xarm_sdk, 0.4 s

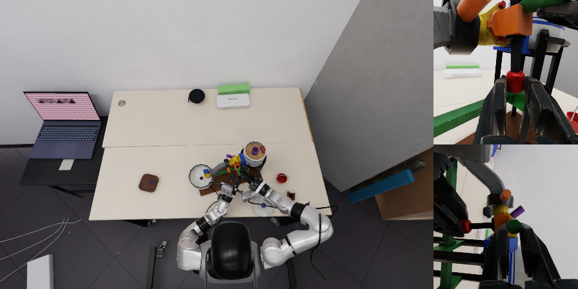R 315 -60 229, 67 74 -10, 6 9 99, 13. L 336 -53 156, 85 -44 27, -49 -86 12, 19. Camera 20 39 1116, 44 0 -90, -2 -100 -1
right.set_servo_cartesian([315.5, -60.3, 228.5, 96.0, 1.1, 137.8])
right.set_gripper_position(140)
left.set_servo_cartesian([335.9, -53.4, 155.8, 24.4, -72.6, 127.2])
left.set_gripper_position(198)

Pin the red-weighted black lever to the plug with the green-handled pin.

right.set_servo_cartesian([315.7, -59.8, 228.7, 95.8, 1.0, 137.8])
right.set_gripper_position(0)
left.set_servo_cartesian([336.2, -53.1, 155.9, 24.5, -72.5, 127.2])
left.set_gripper_position(190)
